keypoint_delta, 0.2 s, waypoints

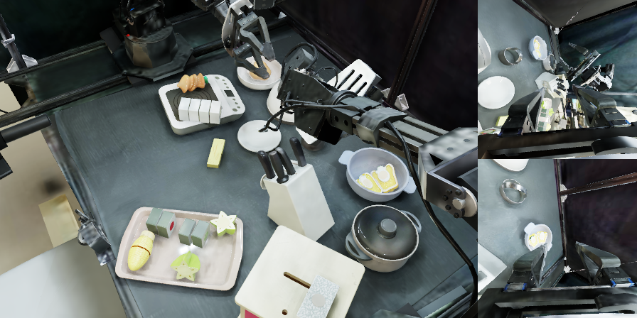R 220 531 541, 63 64 44, 60 -76 24, 59. L 54 512 662, 64 34 -68, 8 -92 -39, 59. Camera 723, 0 77 64, 100 0 0

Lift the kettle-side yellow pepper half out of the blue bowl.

R517504505494513474502522479 L478497505489531495489521514
